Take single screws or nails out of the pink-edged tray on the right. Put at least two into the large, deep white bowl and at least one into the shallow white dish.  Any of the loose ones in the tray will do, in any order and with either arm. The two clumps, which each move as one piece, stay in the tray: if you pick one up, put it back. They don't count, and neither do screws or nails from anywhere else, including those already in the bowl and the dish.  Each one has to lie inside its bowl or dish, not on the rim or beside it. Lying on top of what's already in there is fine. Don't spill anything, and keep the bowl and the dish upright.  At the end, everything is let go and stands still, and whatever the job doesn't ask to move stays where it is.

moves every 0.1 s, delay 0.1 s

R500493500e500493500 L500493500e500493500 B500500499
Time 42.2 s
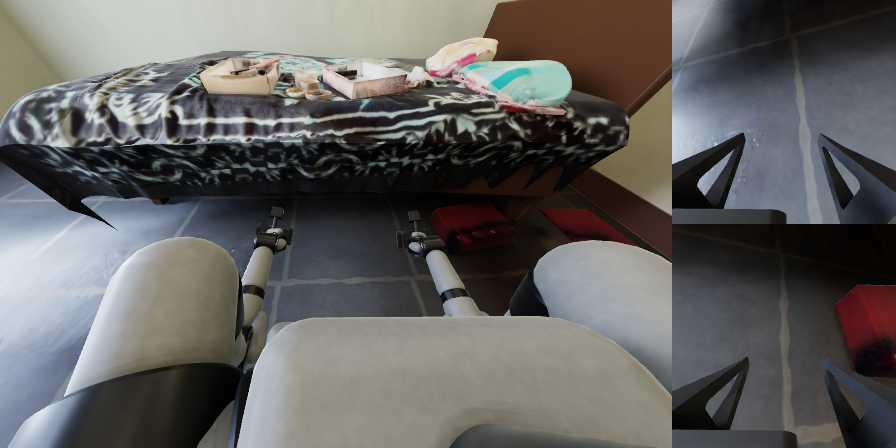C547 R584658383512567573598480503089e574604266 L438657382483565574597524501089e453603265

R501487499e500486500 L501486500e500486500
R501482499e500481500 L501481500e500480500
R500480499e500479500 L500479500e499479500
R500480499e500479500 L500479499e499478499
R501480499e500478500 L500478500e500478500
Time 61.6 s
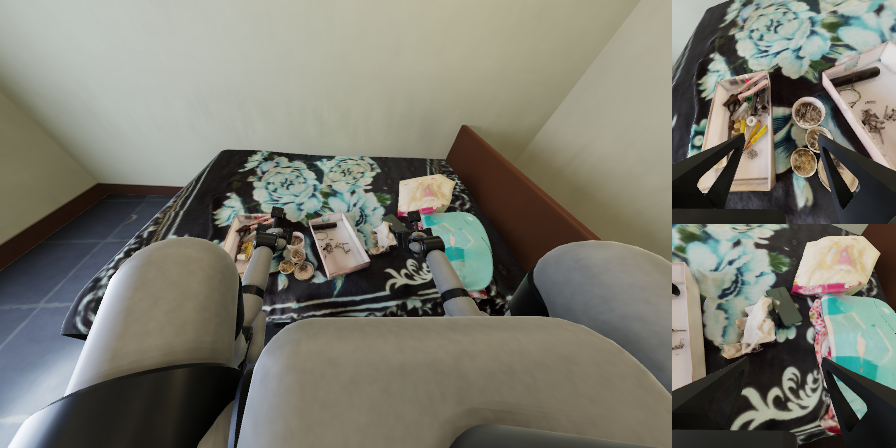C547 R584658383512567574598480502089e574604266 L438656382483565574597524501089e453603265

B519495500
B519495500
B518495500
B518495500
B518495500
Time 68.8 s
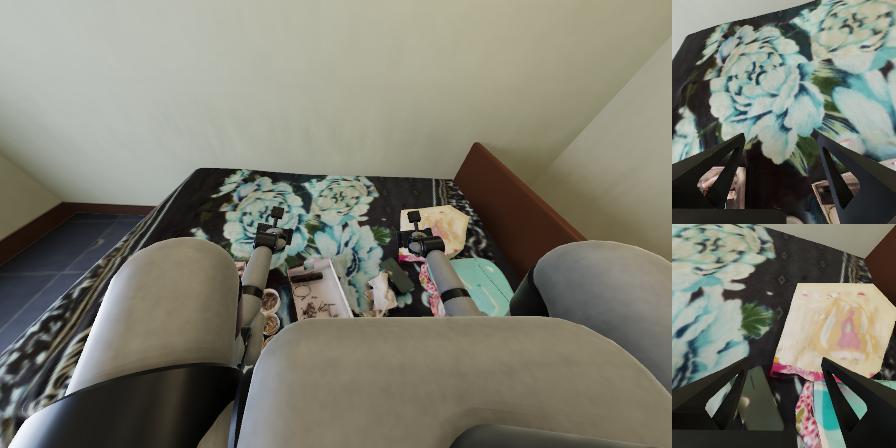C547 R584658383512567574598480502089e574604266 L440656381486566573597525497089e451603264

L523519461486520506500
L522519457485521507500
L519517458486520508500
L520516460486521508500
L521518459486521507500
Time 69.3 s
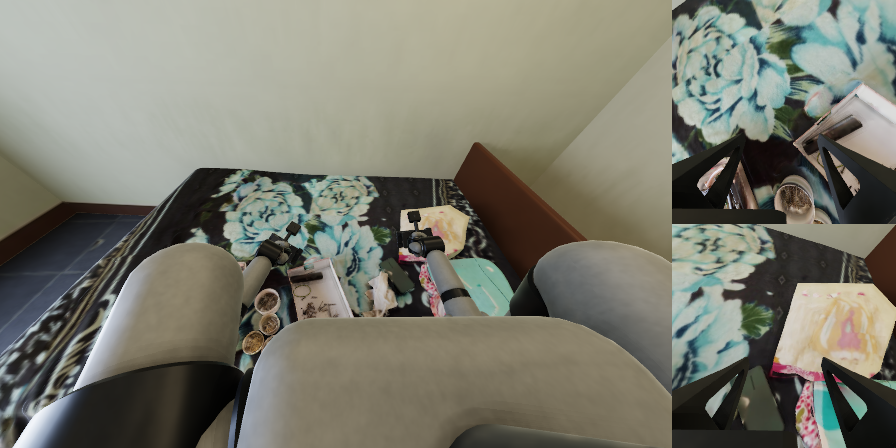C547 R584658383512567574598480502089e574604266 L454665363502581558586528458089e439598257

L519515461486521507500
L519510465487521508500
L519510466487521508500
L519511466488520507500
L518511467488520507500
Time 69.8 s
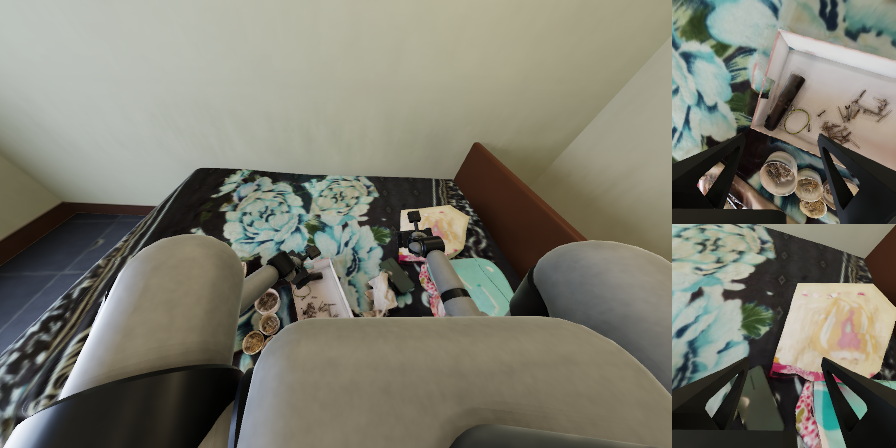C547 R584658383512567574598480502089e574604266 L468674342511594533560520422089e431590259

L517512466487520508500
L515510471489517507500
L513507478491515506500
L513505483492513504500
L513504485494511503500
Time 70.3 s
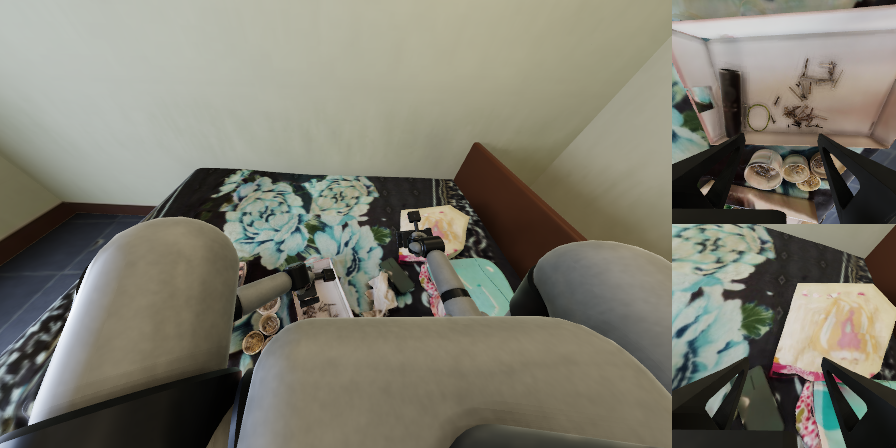C547 R584658383512567574598480502089e574604266 L478681325508599508530506405089e430585266

L509502492497507502500
L508501493497505501500
L504500498498503501500
L501499501
L500498502
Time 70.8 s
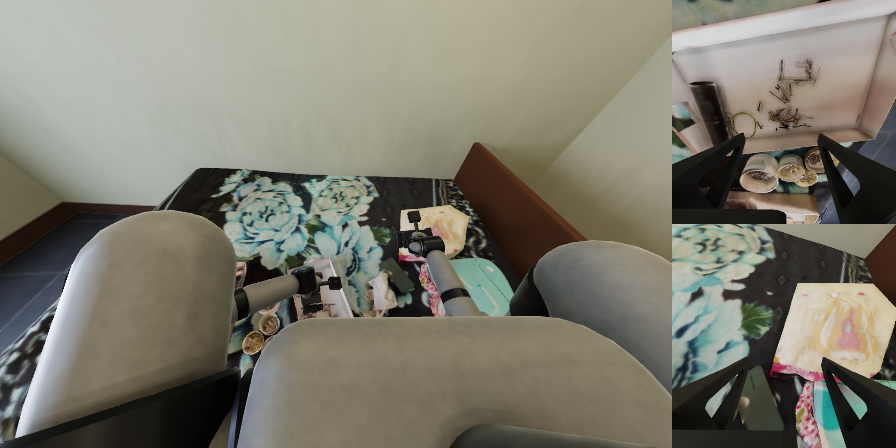C547 R584658383512567574598480502089e574604266 L481683320505600501520500402089e432584269

hold
hold
hold
hold
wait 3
L510504502500500500460
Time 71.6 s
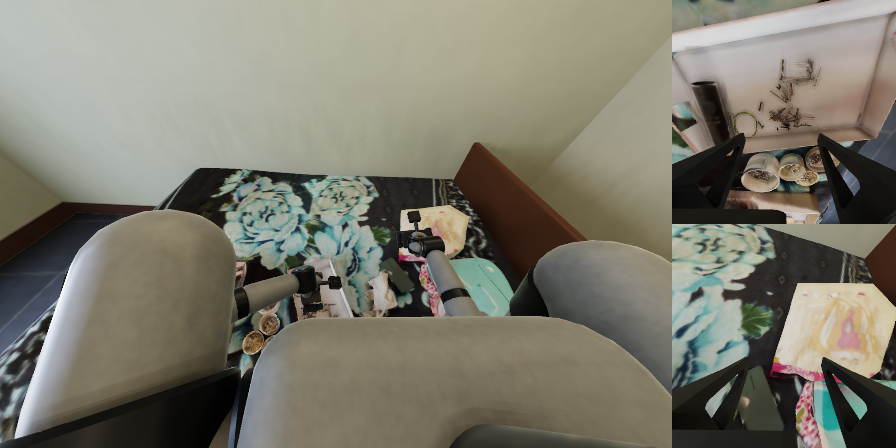C547 R584658383512567574598480502089e574604266 L481682321505600501520500402089e433584270

L520508504500501500460
L534514504500502499460
L539518504500502499465
L536522504500502499480
L532524500500502499494
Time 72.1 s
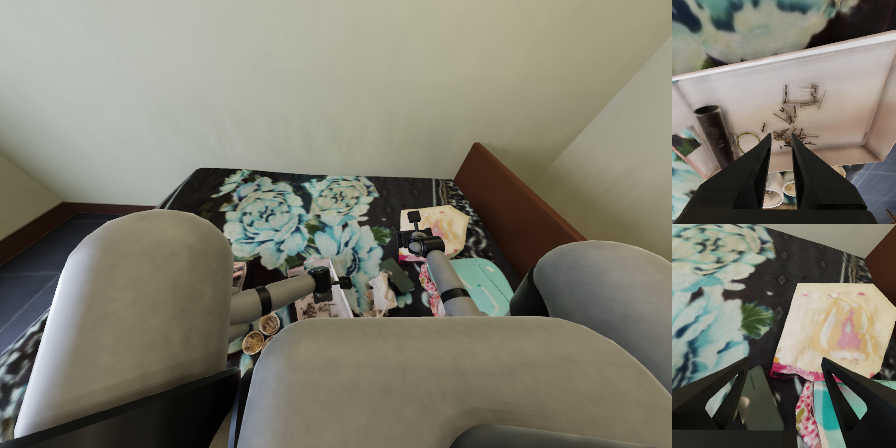C547 R584658383512567574598480502089e574604266 L492689324504600502518501402021e443589273

L521523499
L514521500
L506515502500500499500
L503510502
L502505501
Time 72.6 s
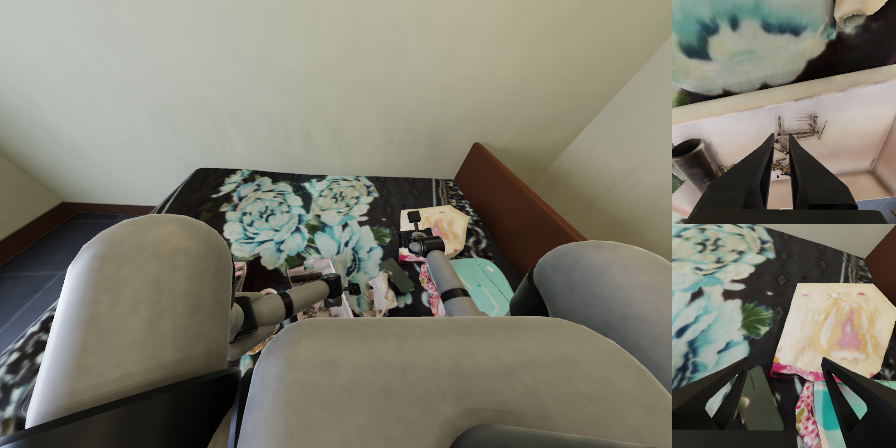C547 R584658383512567574598480502089e574604266 L499699324505600500515500401017e453595275

L502502500
hold
hold
hold
hold
hold
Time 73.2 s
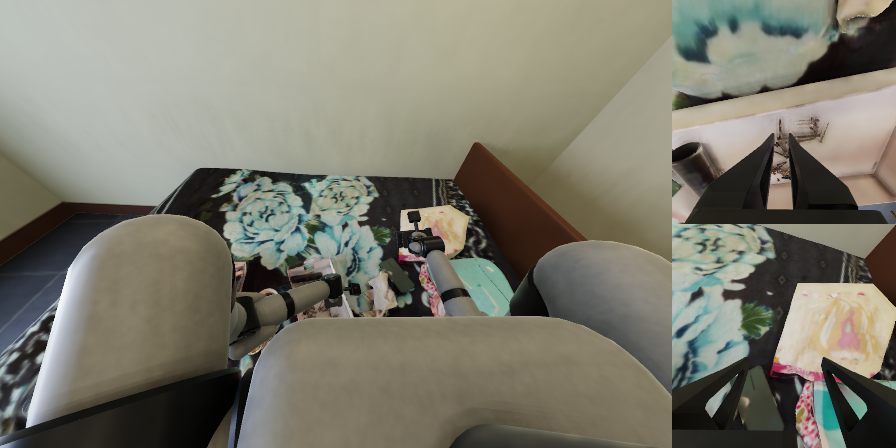C547 R584658383512567574598480502089e574604266 L500700324505600500515499401017e455595275

hold
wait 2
L499503501
L499506502
L500504500
L502503500
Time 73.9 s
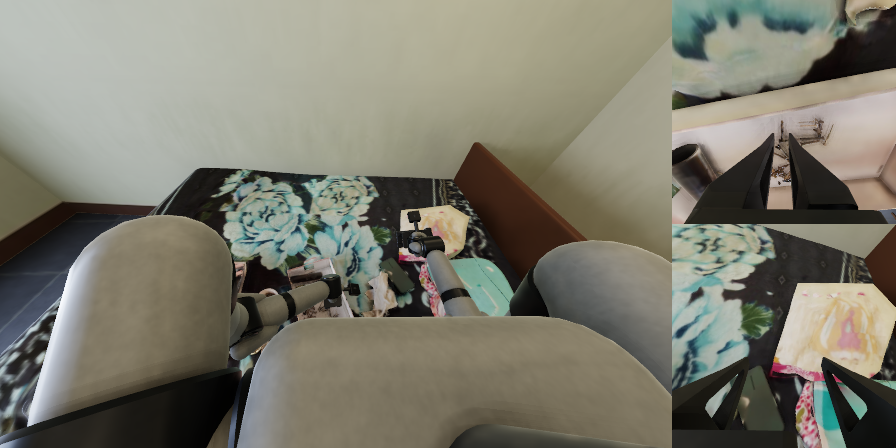C547 R584658383512567574598480502089e574604266 L499702324505600501515500401017e456596275

L502504501
L500504501
L500503499
L501503500
L501504500
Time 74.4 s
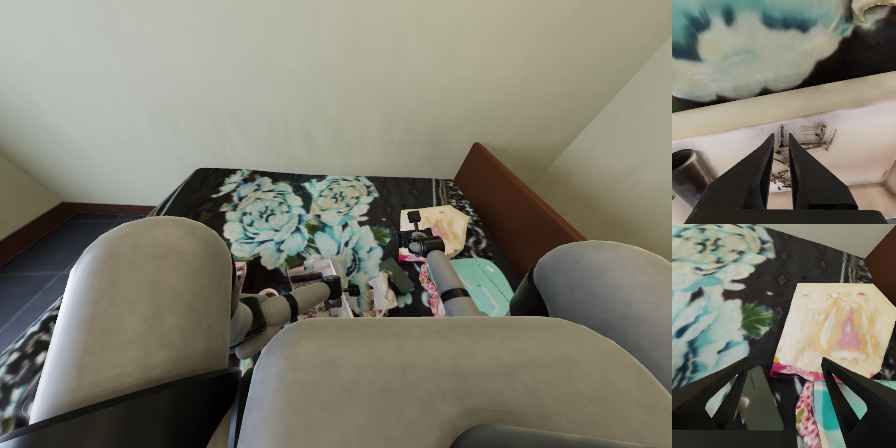C547 R584658383512567574598480502089e574604266 L500704324505600501515500401017e457596275

L501503500
hold
hold
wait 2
L500499500500499500495
L500499500500499500495
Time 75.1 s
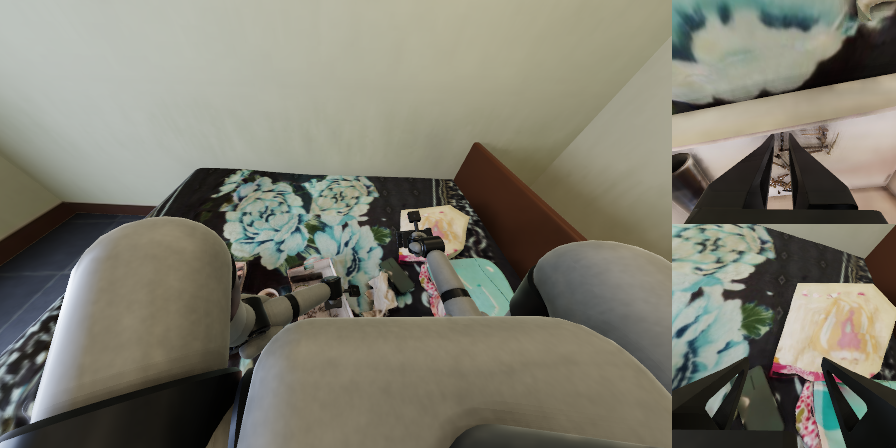C547 R584658383512567574598480502089e574604266 L500705324505600501515500401016e458597275

L500499500500500500495
L500499499500500500495
L500499499500500500495
L500499499500500500495
hold
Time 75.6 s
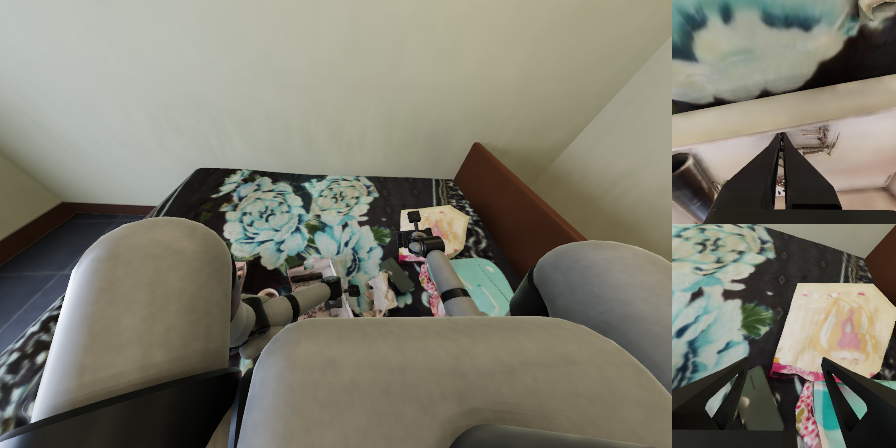C547 R584658383512567574598480502089e574604266 L500705324505600501516500401004e458597275

hold
hold
hold
L500499499500500500509
hold
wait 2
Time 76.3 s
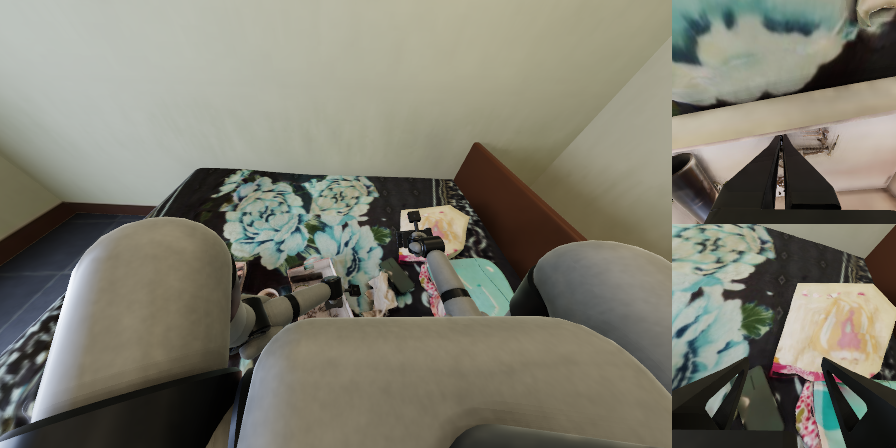C547 R584658383512567574598480502089e574604266 L501705325506600501516500401004e458597275

hold
L499490500
L498481500
L491468499499498500500
L482458502499497501500
L462467504501493500500
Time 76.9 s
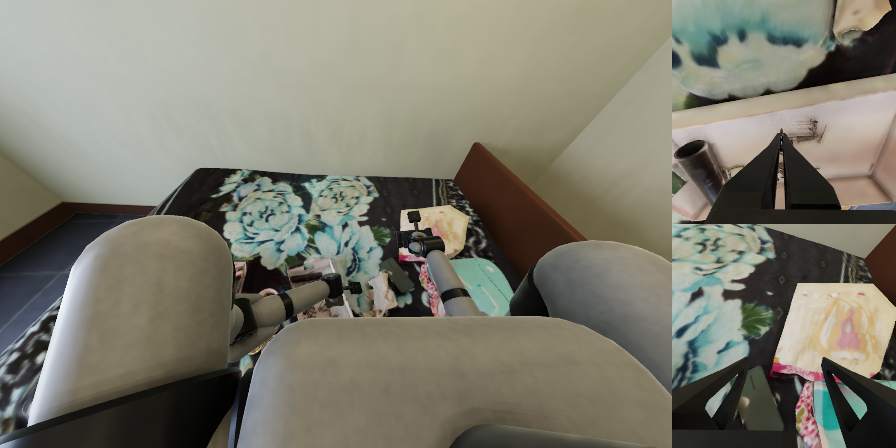C547 R584658383512567574598480502089e574604266 L500696324507600502517501401004e451595273

L449480502501489498500
L437495499500486499500
L438502496500486499500
L445502496501487497500
L446501497501488497500
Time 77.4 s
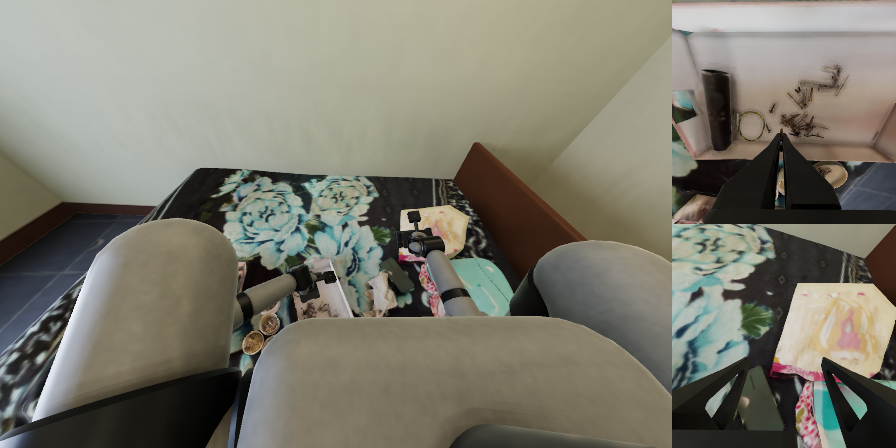C547 R584658383512567574598480502089e574604266 L476688326510599507537503407004e434588266

L444501497500488497500
L445501498500487497500
L448501498501488497500
L453501497501489497500
L459503496500490498500
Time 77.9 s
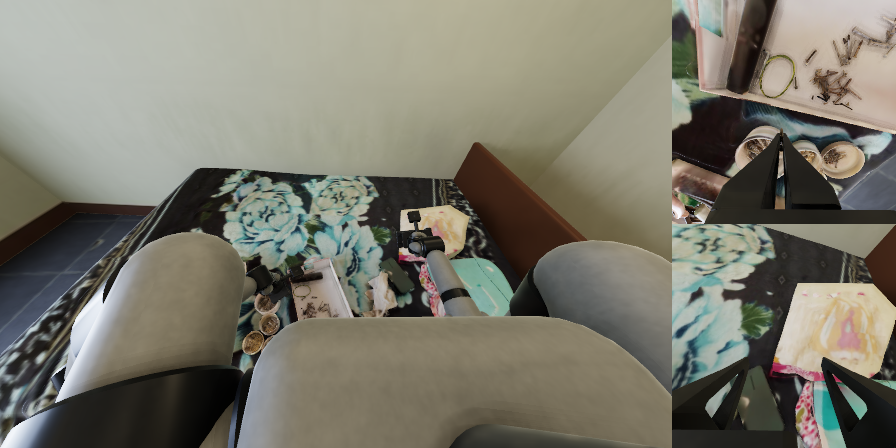C547 R584658383512567574598480502089e574604266 L449688327514598513557503418004e424584257

L462504497500491499500
L472506498500494498500
L477508498500496499500
L487509498
L496509499
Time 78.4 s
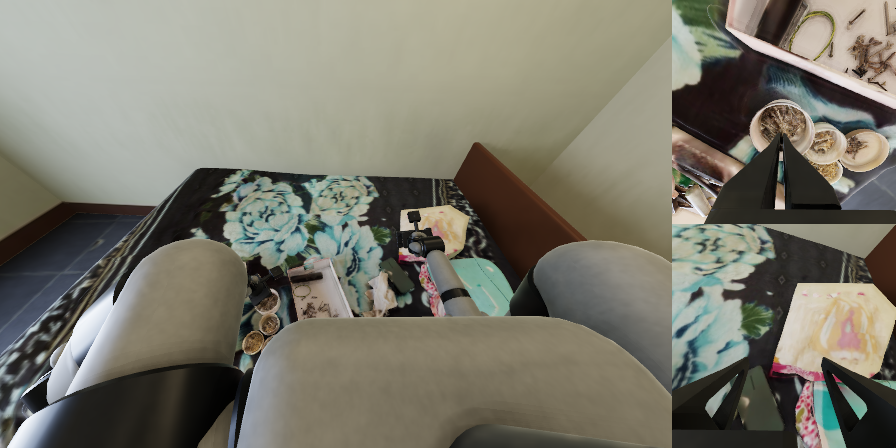C547 R584658383512567574598480502089e574604266 L433691326513598516566503425004e422583255

L503505500
L503501501
L502499502
L502499502
L501499501
hold
L501499501
L501499501
hold
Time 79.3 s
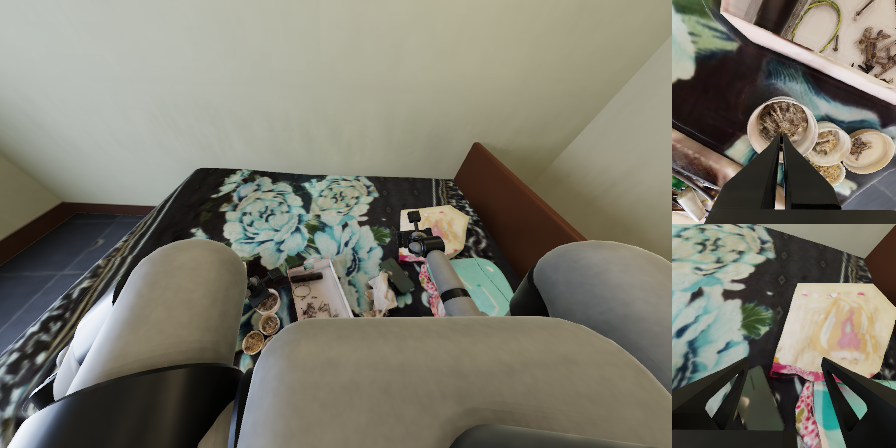C547 R584658383512567574598480502089e574604266 L432693325514598515566502425004e422584255

hold
hold
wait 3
L501505500
L501511498
L503513497
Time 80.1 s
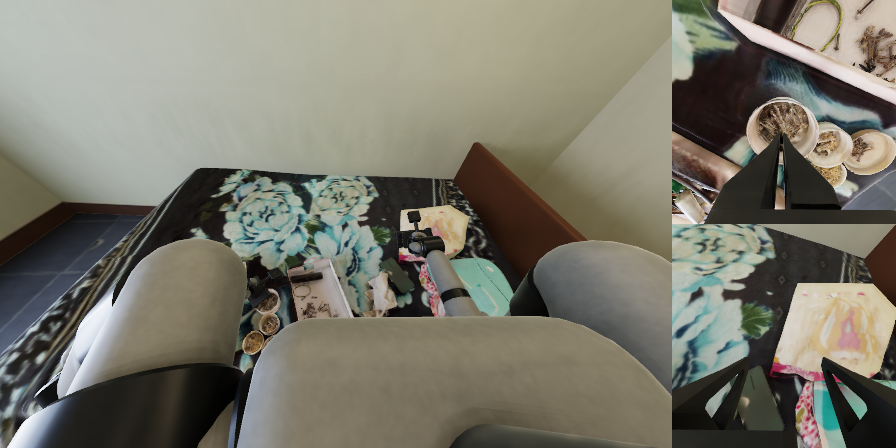C547 R584658383512567574598480502089e574604266 L432694325514598515566502425004e423585255

L503512498
L503511499
L502509498
L502506499
L501504500
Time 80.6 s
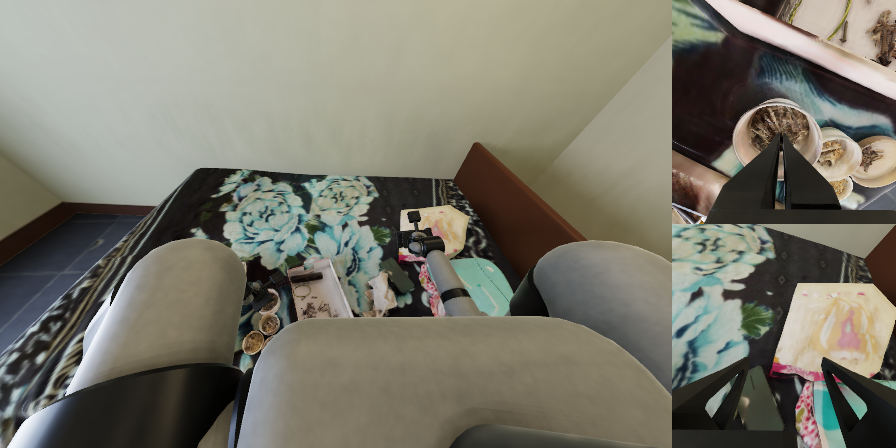C547 R584658383512567574598480502089e574604266 L433700324514598515566502425004e427588256

L501502499
hold
hold
hold
L500499500500500499514
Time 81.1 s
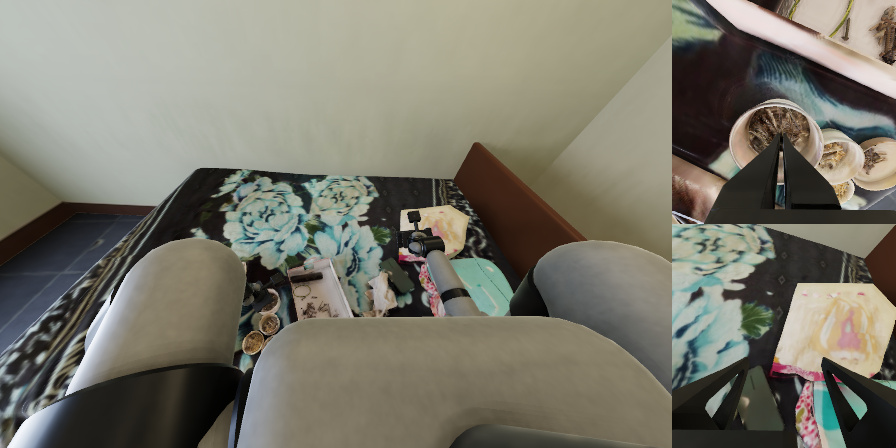C547 R584658383512567574598480502089e574604266 L433701324514598515566502425004e427589256

L500499500500500500511
L500500499500500500505
hold
hold
hold
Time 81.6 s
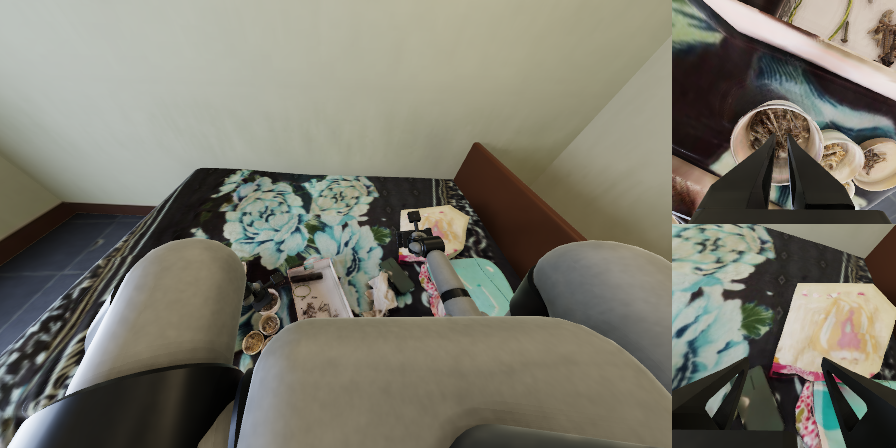C547 R584658383512567574598480502089e574604266 L433701324515598515566502425015e427588256

L500492499
L501484499
L510472499498496501500
L517465498497493502500
L537476497496492502500
L546490495495490503500
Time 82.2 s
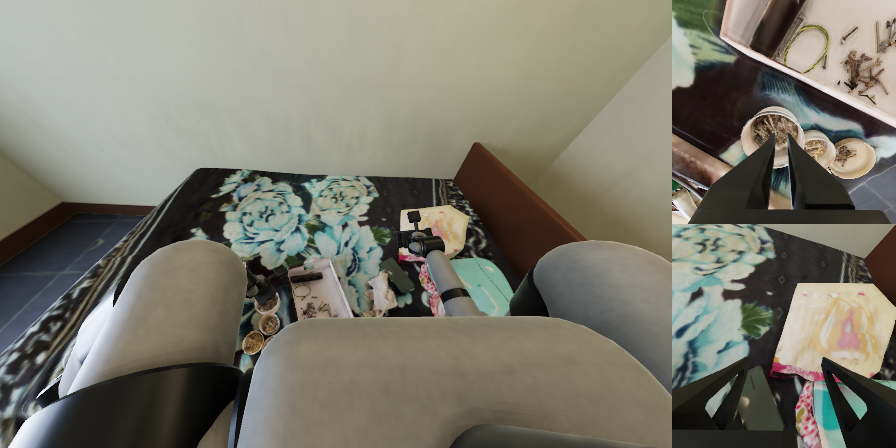C547 R584658383512567574598480502089e574604266 L440689326512598515571502429015e425586255

L556498496494489501500
L562497502496490499500
L559498501495489501500
L559497501495489501500
L557501500495490500500
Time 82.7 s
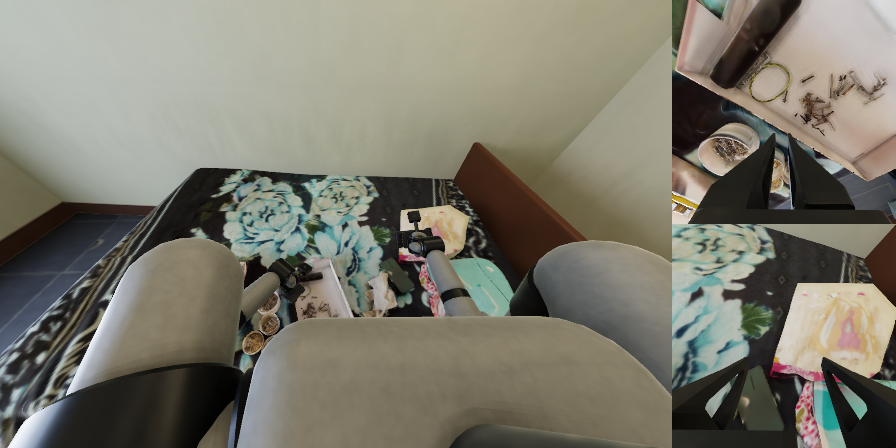C547 R584658383512567574598480502089e574604266 L465689325505600507583500444015e438596258

L552504499495490500500
L540513496495491501500
L529519499497493501500
L515521499498496501500
L509520500
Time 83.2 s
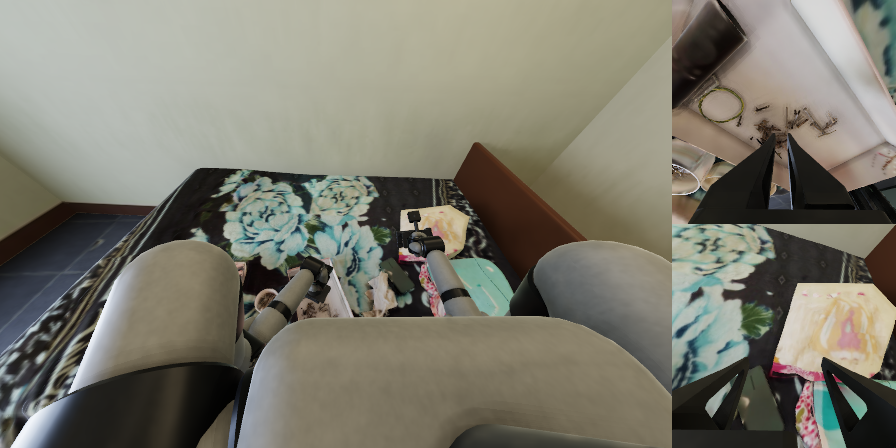C547 R584658383512567574598480502089e574604266 L485695324504600500590496457015e458605263

L503514502
L500508503
L500501506
L499498506
L499497504
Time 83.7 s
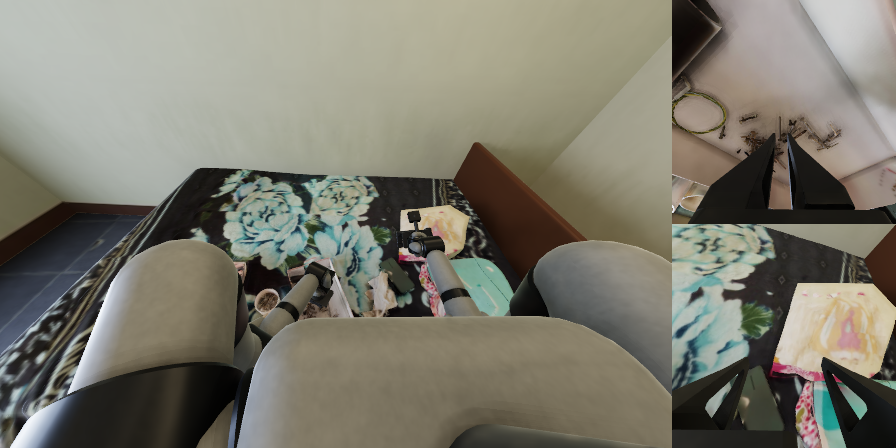C547 R584658383512567574598480502089e574604266 L487701323504600499590496457015e462605264

L499497504
L499497504
L499497504
L499497504
L498498503
L499498502
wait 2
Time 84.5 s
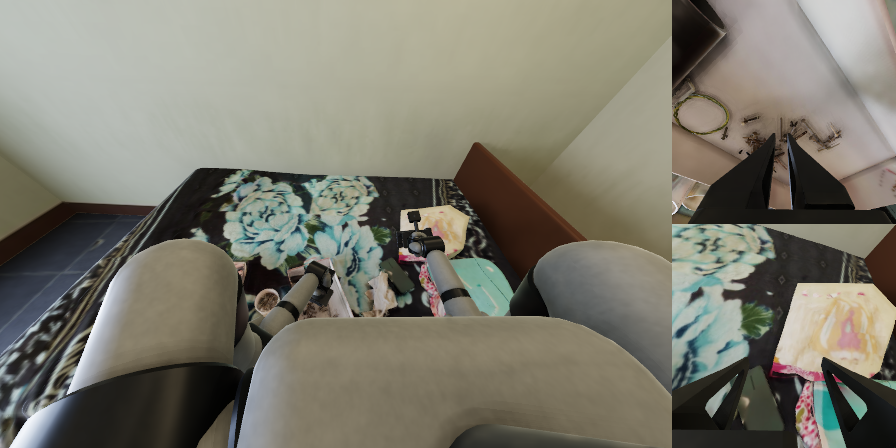C547 R584658383512567574598480502089e574604266 L487701324504600500590496457015e462605265

L500503501
L500506501
L500504501
L501503501
L501505502
L501505500
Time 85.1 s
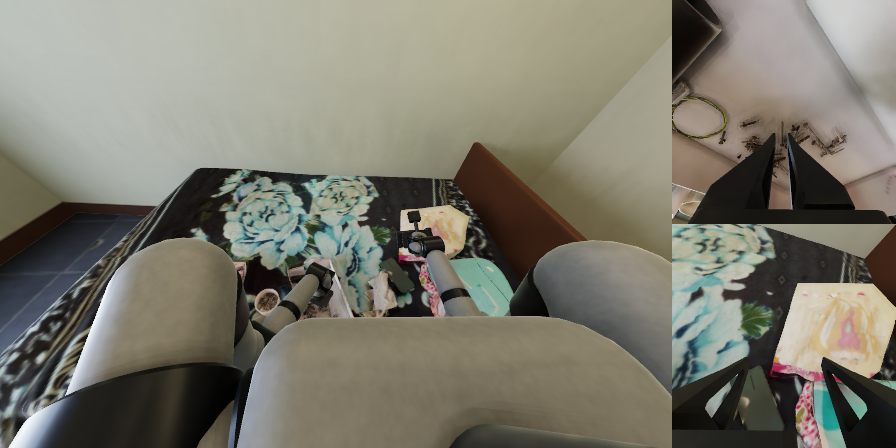C547 R584658383512567574598480502089e574604266 L487704324504600500590497457015e463605266

L501504501
L502504502
L501503501
L501502500500501500500
hold
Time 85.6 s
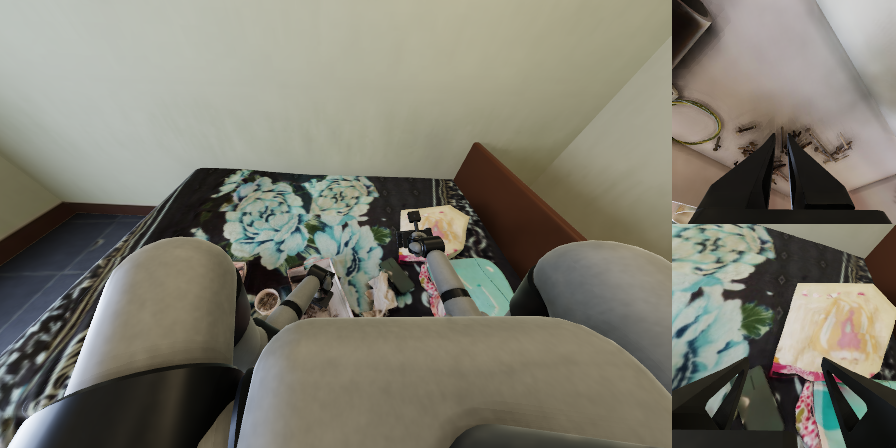C547 R584658383512567574598480502089e574604266 L487706324503600500590497457015e465605267

hold
hold
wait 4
L500499500500500500495
L501499500500500500495
L501499501500500500495
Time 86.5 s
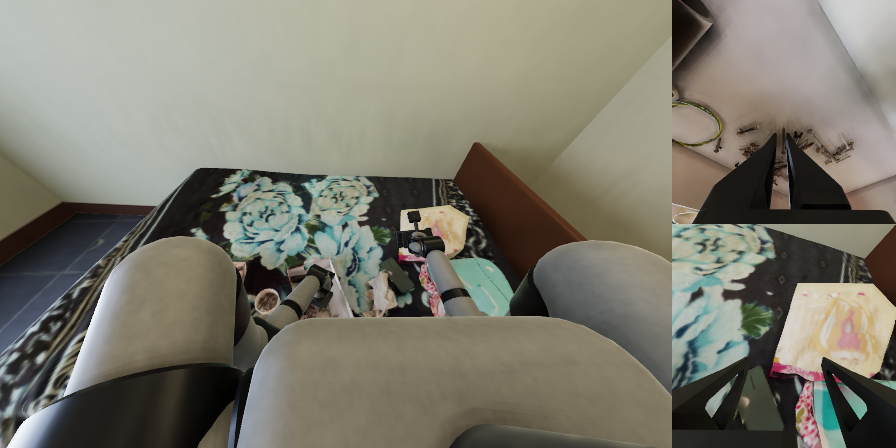C547 R584658383512567574598480502089e574604266 L487707324503600500590497457010e465604268

L500499500500500500495
L499499500500500500495
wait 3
L500500500500500500509
L500500499
hold
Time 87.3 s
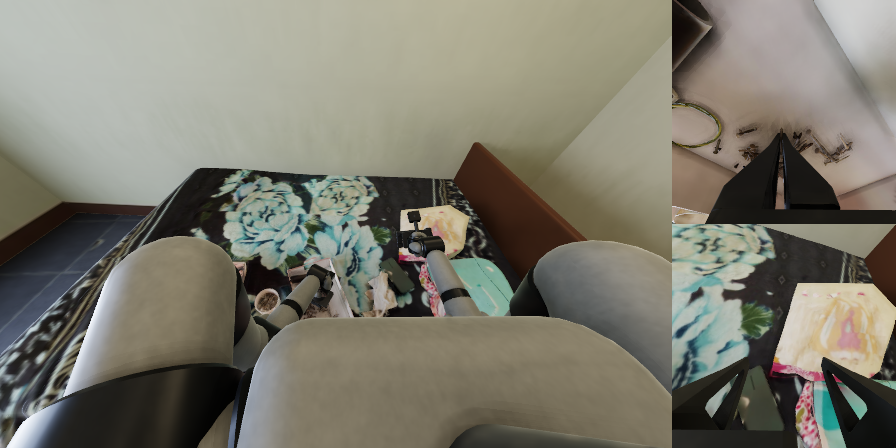C547 R584658383512567574598480502089e574604266 L487707324503600500590497457003e465604268

hold
L499490499
L499481499
L493468497500499500500
L487460493500498501500
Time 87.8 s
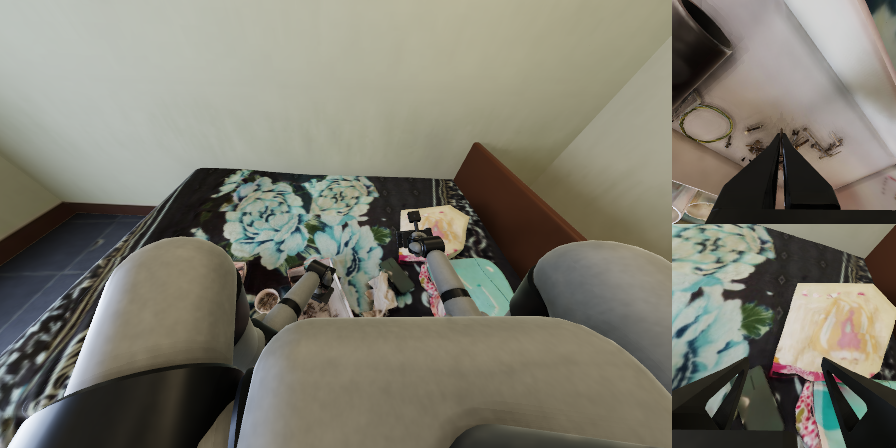C547 R584658383512567574598480502089e574604266 L487700327505600502590497457003e462604266

L468469493502496501500
L454481494503495500500
L439494493503494502500
L442500492503494501500
L447503494503495499500
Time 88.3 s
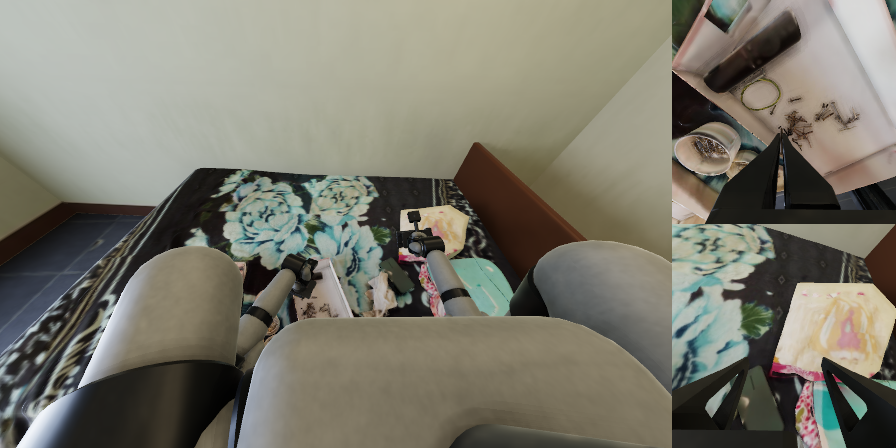C547 R584658383512567574598480502089e574604266 L468688327504599510593500464003e449604256

L446502496503495499500e471488486
L449501497504495500500
L451501497504495500500
L460503495503496499500
L465504496502496499500
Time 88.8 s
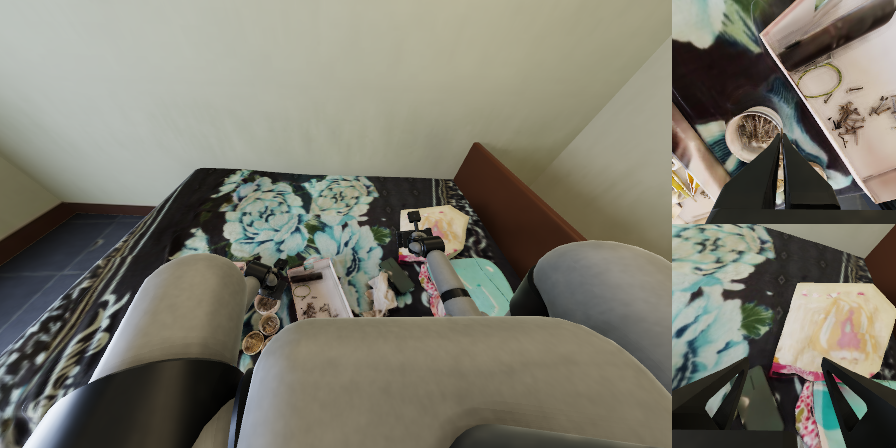C547 R584658383512567574598480502089e574604266 L443688327503598519596502473003e437600249

L472507495501497499500
L477509496
L487510495
L492509497
L497503502
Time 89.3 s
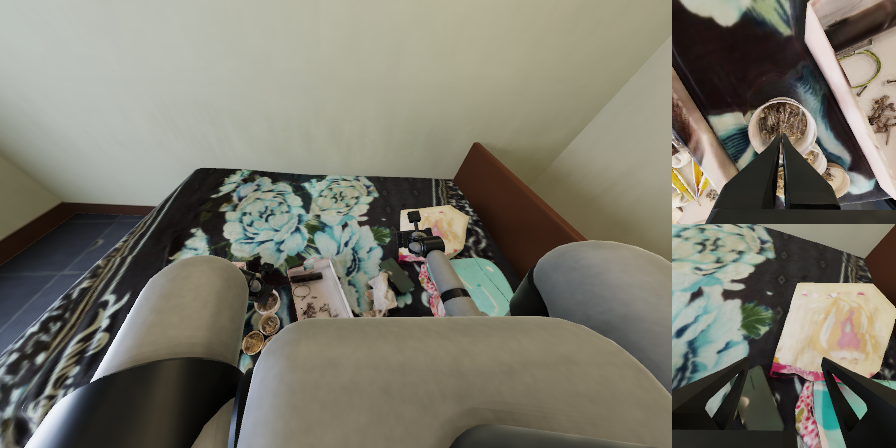C547 R584658383512567574598480502089e574604266 L432692325504598520597501476003e434598247

L498499502
hold
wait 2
L501508499
L501516499
L502518498
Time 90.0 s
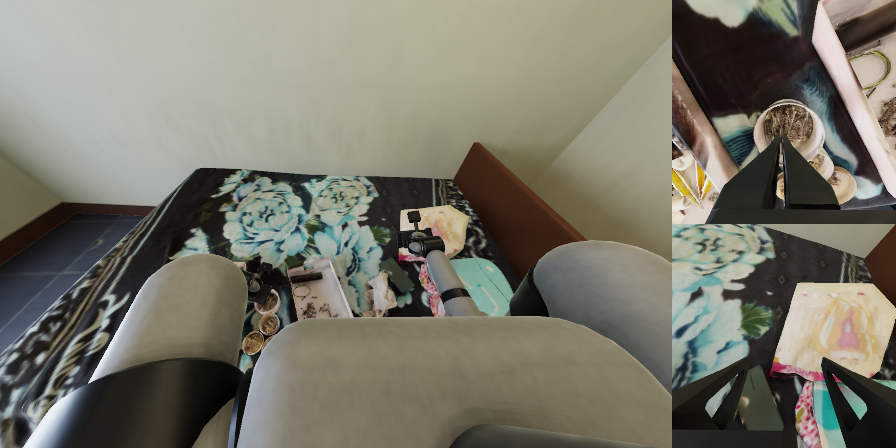C547 R584658383512567574598480502089e574604266 L430695326503598521597502476003e435598249

L503514500
L501509503
L501507502
L502503502
L502501501
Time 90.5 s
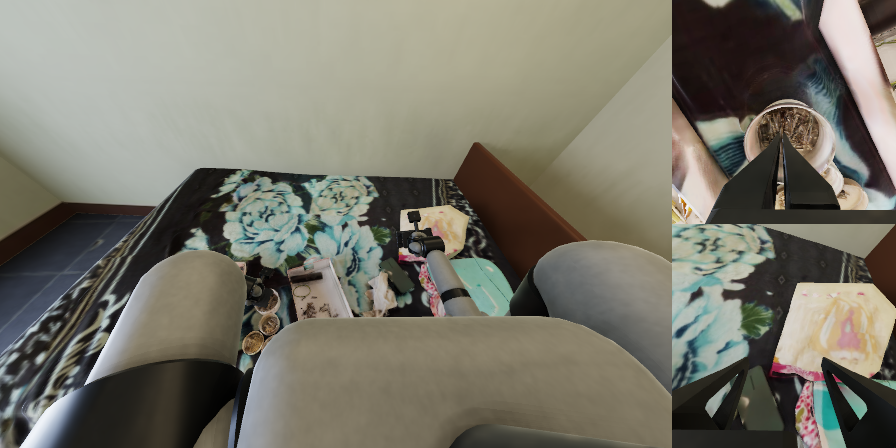C547 R584658383512567574598480502089e574604266 L430701325503598521597502477003e437599251

hold
hold
hold
hold
L501499500500499500515
L501499500500499500515
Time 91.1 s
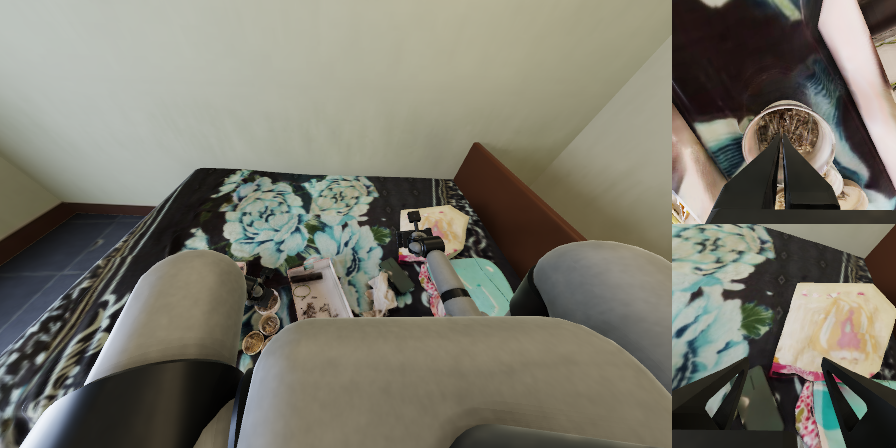C547 R584658383512567574598480502089e574604266 L430701326503598521597502476006e438599252

L500499500500499500509
hold
hold
hold
L500491499
